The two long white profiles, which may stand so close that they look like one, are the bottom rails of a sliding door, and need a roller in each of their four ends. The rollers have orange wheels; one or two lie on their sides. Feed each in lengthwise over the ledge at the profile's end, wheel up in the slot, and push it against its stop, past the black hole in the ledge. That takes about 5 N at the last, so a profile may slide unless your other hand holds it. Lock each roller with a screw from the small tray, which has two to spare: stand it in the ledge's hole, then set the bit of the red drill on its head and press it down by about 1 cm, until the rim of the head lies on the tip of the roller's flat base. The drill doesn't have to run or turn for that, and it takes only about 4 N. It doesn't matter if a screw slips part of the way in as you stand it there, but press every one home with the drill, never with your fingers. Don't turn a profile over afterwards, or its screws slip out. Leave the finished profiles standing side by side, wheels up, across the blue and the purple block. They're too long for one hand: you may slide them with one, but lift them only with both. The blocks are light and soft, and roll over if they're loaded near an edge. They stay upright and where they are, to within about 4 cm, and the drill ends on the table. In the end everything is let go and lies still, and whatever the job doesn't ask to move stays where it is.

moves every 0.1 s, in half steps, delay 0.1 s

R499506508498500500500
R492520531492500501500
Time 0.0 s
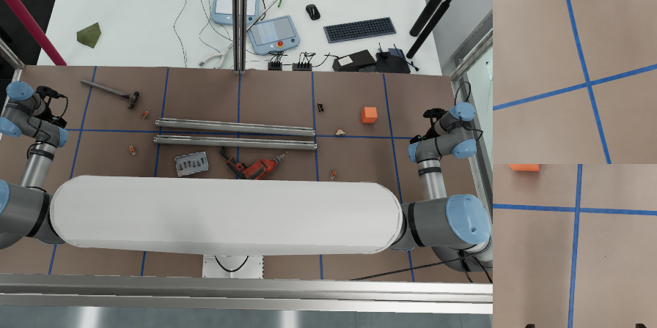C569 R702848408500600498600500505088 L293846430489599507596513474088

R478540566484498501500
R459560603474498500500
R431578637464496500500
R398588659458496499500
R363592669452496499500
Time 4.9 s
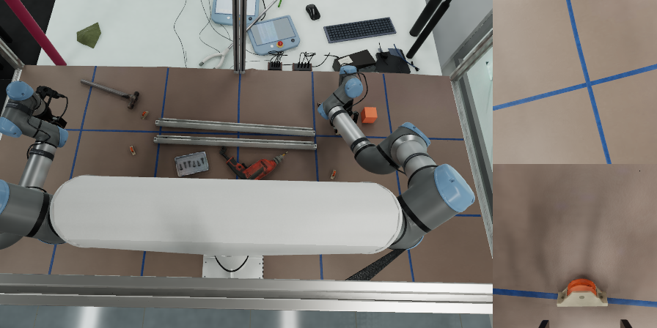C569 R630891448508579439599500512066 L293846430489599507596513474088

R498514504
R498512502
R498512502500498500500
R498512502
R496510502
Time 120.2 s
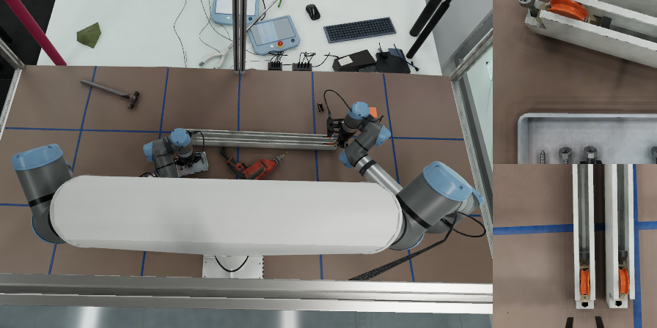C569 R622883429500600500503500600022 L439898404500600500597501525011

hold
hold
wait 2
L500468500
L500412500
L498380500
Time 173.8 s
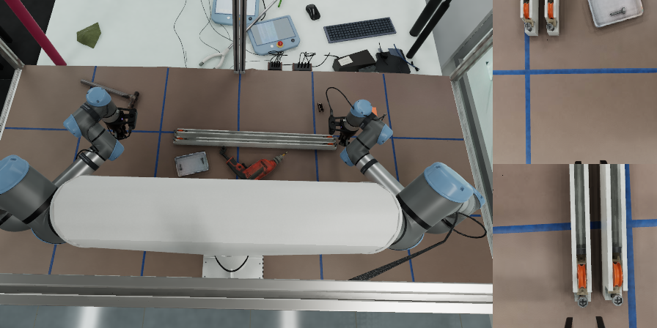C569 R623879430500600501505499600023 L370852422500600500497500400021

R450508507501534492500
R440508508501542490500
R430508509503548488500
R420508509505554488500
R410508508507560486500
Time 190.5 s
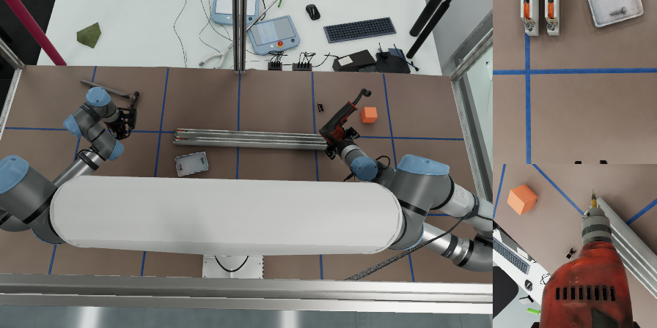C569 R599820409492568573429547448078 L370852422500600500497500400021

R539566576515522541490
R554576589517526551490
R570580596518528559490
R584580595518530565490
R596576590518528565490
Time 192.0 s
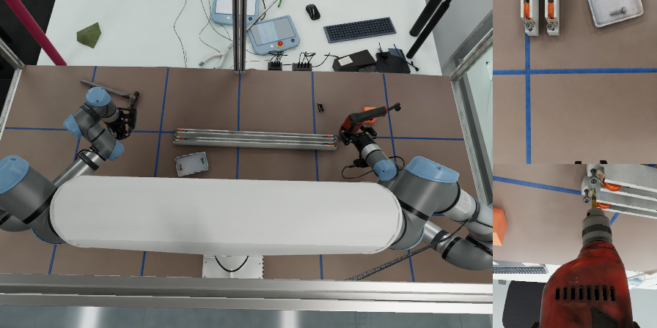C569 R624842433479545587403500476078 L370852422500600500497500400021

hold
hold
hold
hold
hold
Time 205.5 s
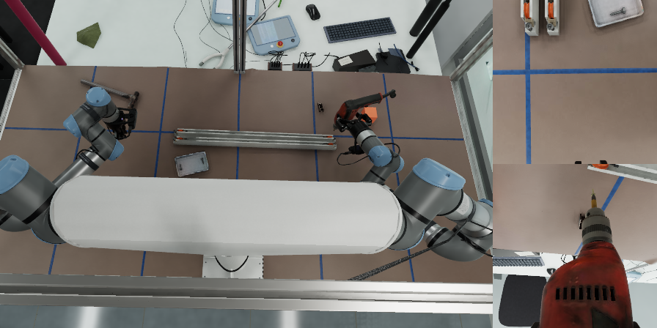C569 R616837448478544587403500476078 L370852422500600500497500400021

R303520591510494507490
R260516596513492509490
R217504592513492511490
R264502571511494509490
R212488569513494511490
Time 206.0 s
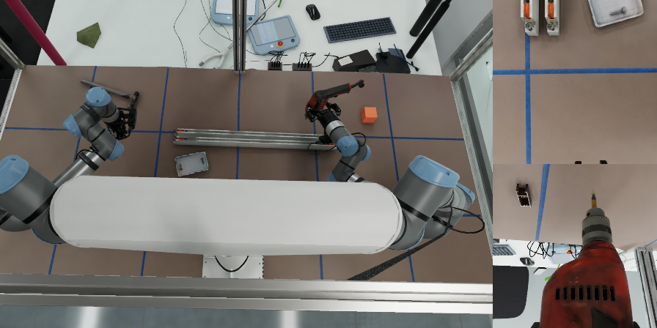C569 R582840463472537589404497472078 L370852422500600500497500400021

R283488546509496509490
R228472544511496511490
R291476530509496509490
R231456523511496511490
R292462513507496510490
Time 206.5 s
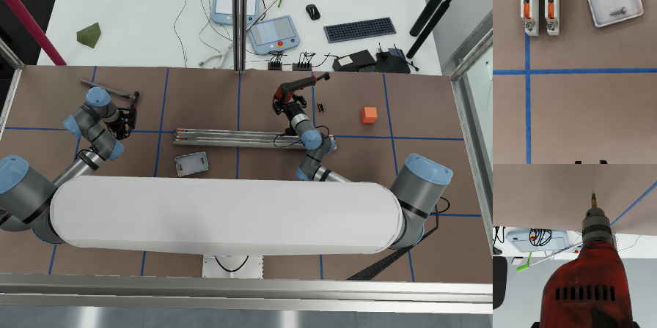C569 R545837471468530590405493469078 L370852422500600500497500400021

R236440505509496511490
R296452501507498510490
R247428490509498511490
R305442489507498510490
R264418477507498512490
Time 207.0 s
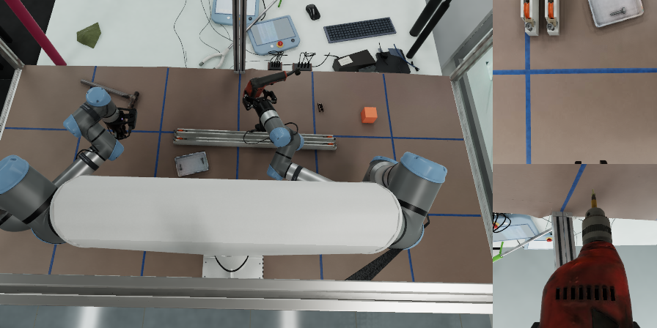C569 R507828472465524591406489467078 L370852422500600500497500400021

R241398465507498514490
R289414468505498512490
R283400458505498512490
R299398455505500512490
R317402454505500510490
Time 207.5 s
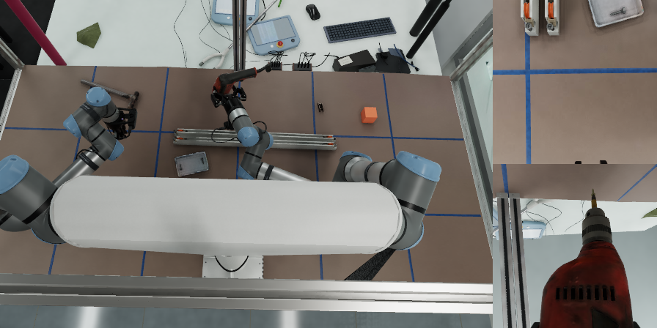C569 R475815468463519591407485466078 L370852422500600500497500400021

R353416459503500510490
R400442470502500506490
R441464482
R467482488
R482492493
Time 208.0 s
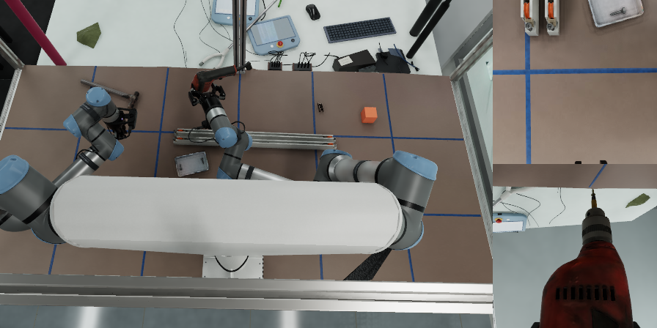C569 R458806463462517591408482465078 L370852422500600500497500400021

R490496495
R492498497
R494498496
R494498498
R496498498
R496500498
R496500498
R496500498
R496500498
R496498498
R496498496
R496498496
R496498498
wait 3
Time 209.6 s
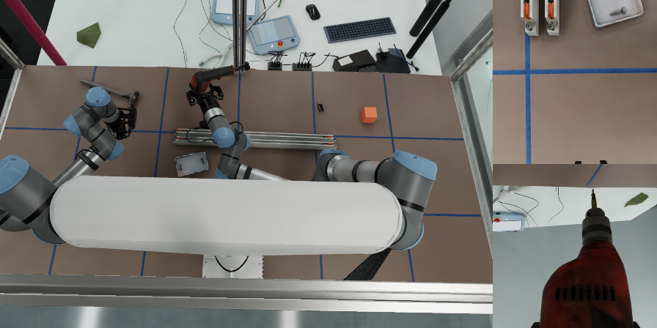C569 R457805463462516591408482465078 L370852422500600500497500400021

hold
R473524490498492494490
R412582466489476479490
R339654428479454461490
R349642432482456465490
R313682396477442455490
R360636415482454467490
R351650393482448465490
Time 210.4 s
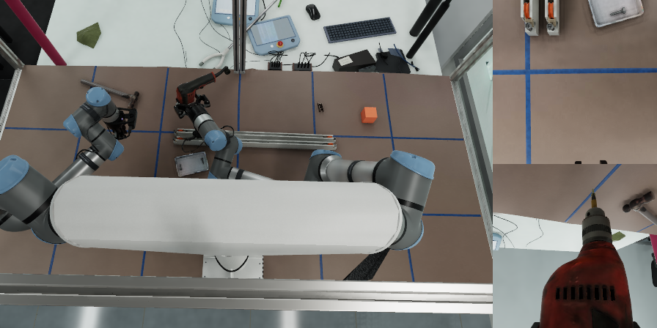C569 R437823455450531581414493449078 L370852422500600500497500400021

R373628398484454469490
R407596420488464477490
R438562444493476486490
R466532468495486492490
R483516483498492496490
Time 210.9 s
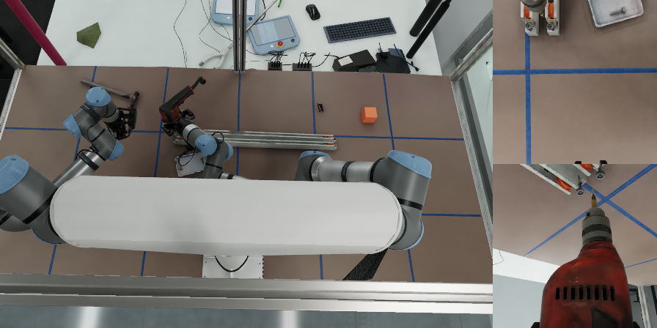C569 R420841442440545566426500432078 L370852422500600500497500400021

R491506491
R496502494
R498500496
hold
hold
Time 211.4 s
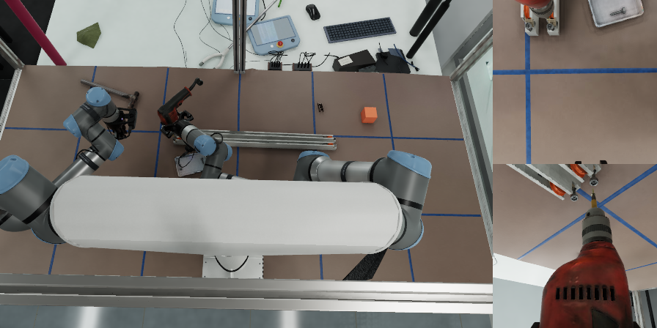C569 R419842441439546565428501431078 L370852422500600500497500400021

R496506500
R496514502
R496514502
R496518502
R496520502
R496518502
R496520502
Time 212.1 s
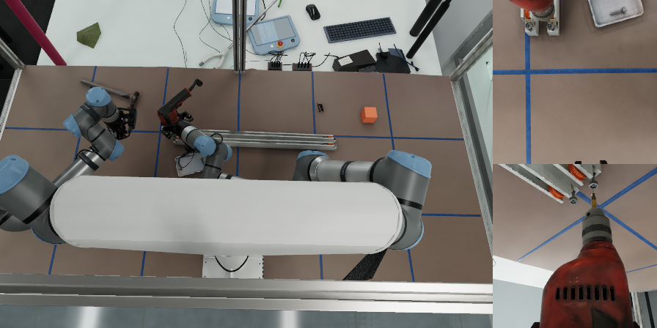C569 R419844441439546564428501431078 L370852422500600500497500400021

R498520502
R498518500
R500516500
R500514500
R500514500
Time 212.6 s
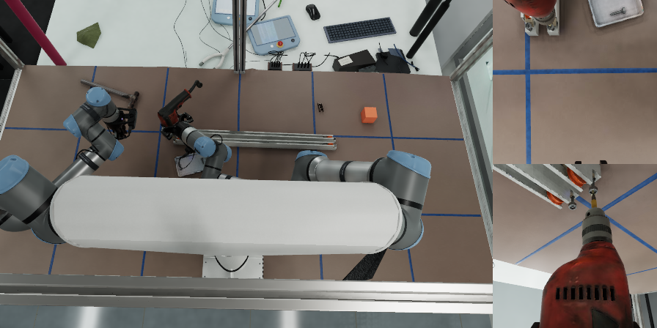C569 R419847441439546564428500431078 L370852422500600500497500400021

R500512500
R500512500
R500508500
R502508500
R504506500
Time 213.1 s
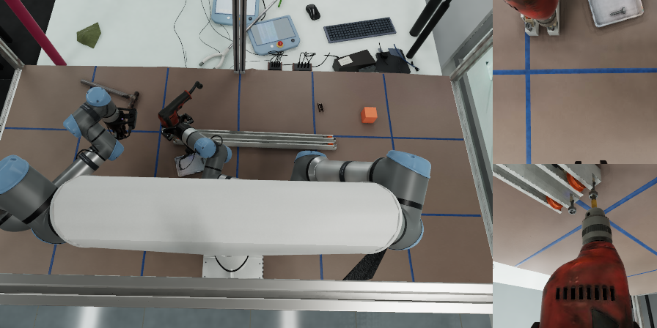C569 R419849441439546564428500431078 L370852422500600500497500400021

R504508500
R506510498
R506510500
R506512500
R506514500
R506516500
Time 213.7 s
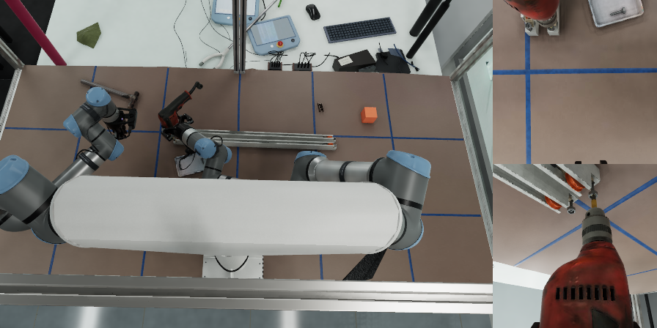C569 R419849441438545564428500431078 L370852422500600500497500400021

R506518500
R506518500
R506516502
R504516502
R504512502
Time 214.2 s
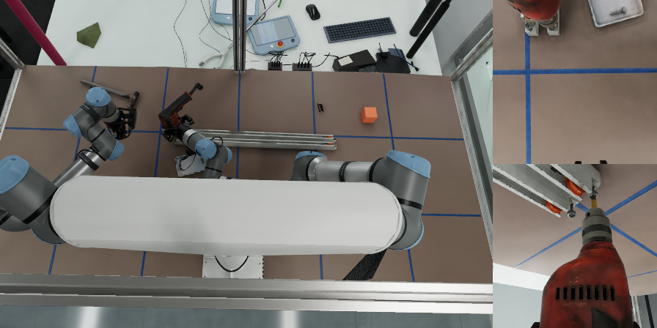C569 R419851440438545564428500431078 L370852422500600500497500400021

R504510502
R502506500
R502504500
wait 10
R500484502
R498450500
R498432500
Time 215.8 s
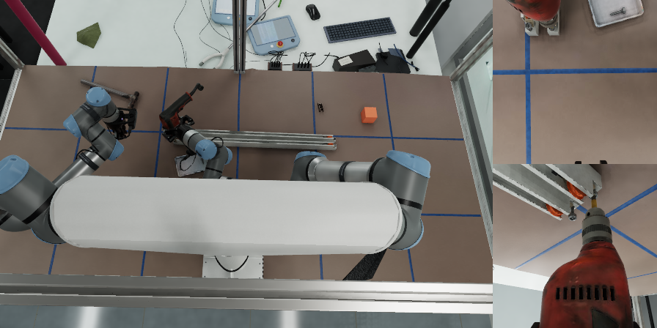C569 R419852440439546564428500431078 L370852422500600500497500400021

R498434500
R498444504
R500464504
R500476504
R500482504
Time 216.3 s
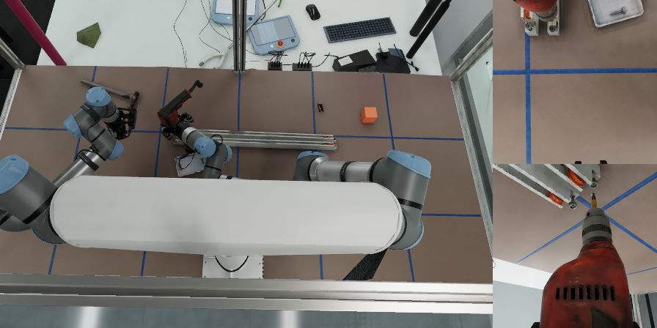C569 R419845440439546564428501431078 L370852422500600500497500400021

R498486502
R498488502
R498490502
R498492502
R498492502
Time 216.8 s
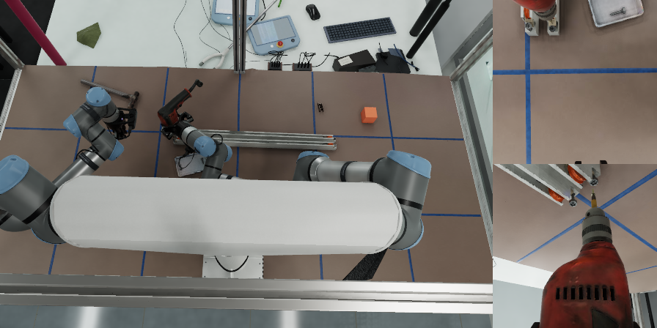C569 R419844441439546564428501431078 L370852422500600500497500400021

R498492502
R498492502
R498494500
R498494500
hold
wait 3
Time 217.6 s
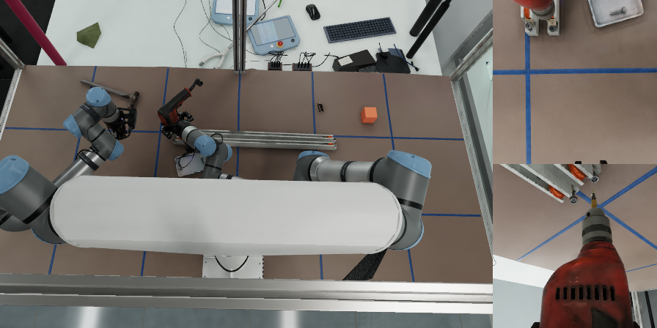C569 R419843441439546564428500431078 L370852422500600500497500400021

hold
R499502522500512502490
R502502564500530502490
R508502586500540500490
R509504576500536500490
R510502555500526500490
R506502532500516500490
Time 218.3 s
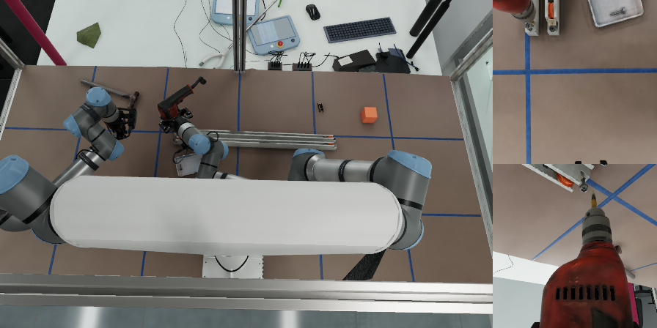C569 R419843449448545573419500442078 L370852422500600500497500400021

R505504516500508498490
R505504510
R504504506
R504504504
R502504504
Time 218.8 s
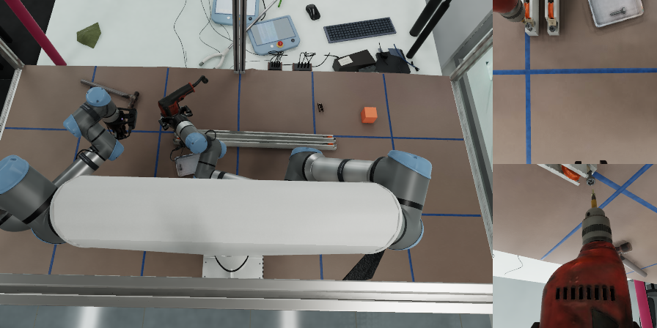C569 R420843451450545574417500444078 L370852422500600500497500400021

R502504502
R502504502
R502504502
R504504502
R504504502
R504504502
R502504502
R502504502
R502504502
R502510500
R504516498
R502514498
R502518496
R500520496
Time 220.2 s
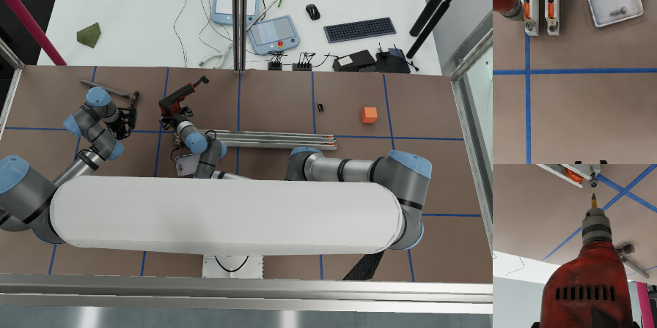C569 R420844452451545574417500445078 L370852422500600500497500400021

R498520494
R498520494
R498518496
R498518496
R498516496
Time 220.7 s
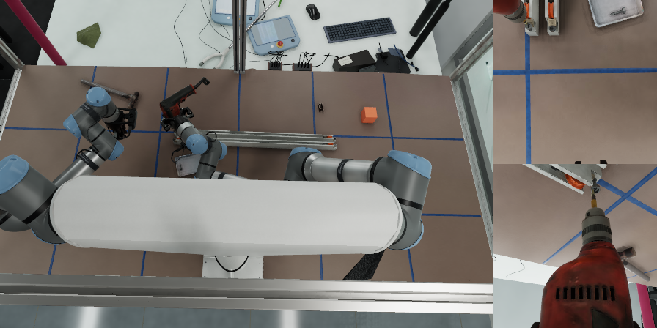C569 R420847451451545574416500445078 L370852422500600500497500400021

R498514496
R498514496
R498512496
R498512496
R498512496
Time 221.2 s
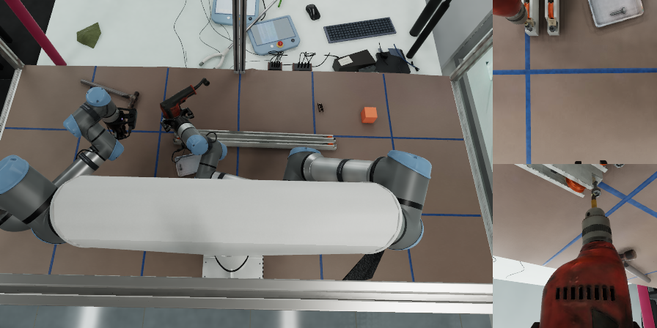C569 R421848452451545575416500445078 L370852422500600500497500400021

R498514496
R498514496
R498512496
R498512496
R498512496
